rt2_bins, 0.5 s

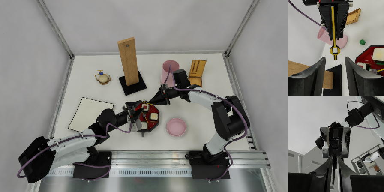R 234 -11 215, -17 96 -22, -57 -28 -77, 6. L 215 43 210, 47 -88 -5, -59 -27 -76, 36. Camera -160 2 970, 49 3 -87, 0 -100 -3

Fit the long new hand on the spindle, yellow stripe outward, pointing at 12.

0 128 128 128 128 128 128 255 128 128 128 128 127 128 149
